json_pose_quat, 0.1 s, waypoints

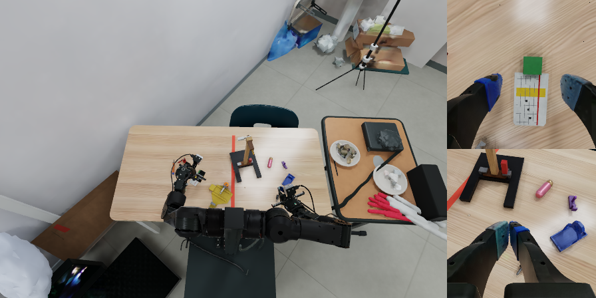R 231 -229 173, 80 37 -47, 42 -91 1, 0. L 352 195 51, 43 -23 -87, -48 -88 0, 56. Camera -160 24 1328, 46 2 -89, 4 -100 0
{"right": {"position": [0.231, -0.229, 0.173], "rotation": [0.108, -0.837, -0.186, -0.503], "gripper": 0.000}, "left": {"position": [0.352, 0.195, 0.051], "rotation": [0.062, 0.937, -0.240, 0.245], "gripper": 0.056}}

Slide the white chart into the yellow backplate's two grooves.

{"right": {"position": [0.230, -0.229, 0.173], "rotation": [0.108, -0.838, -0.186, -0.501]}, "left": {"position": [0.354, 0.192, 0.053], "rotation": [0.062, 0.934, -0.245, 0.252], "gripper": 0.055}}
